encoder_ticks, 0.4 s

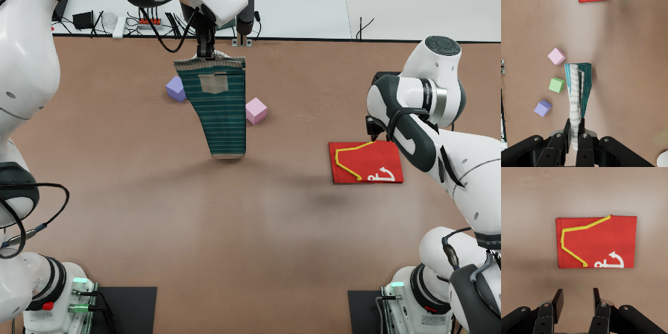R joints -30 -35 44 -144 27 115 -4, 380 -398 261, 0 0 -100, 1 -100 -1, 41. L joints -57 15 6 -58 5 78 41, 411 67 550, 12 0 -99, -99 1 -12, 12. Camera -147 -15 1145, 44 -1 -90, 1 -100 2
1706,1651,2546,407,2352,3358,2002,41,1401,2221,2119,1386,2102,2936,2509,12

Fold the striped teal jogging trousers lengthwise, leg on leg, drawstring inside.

1706,1651,2546,407,2352,3358,2002,40,1397,2235,2123,1419,2119,2930,2497,0
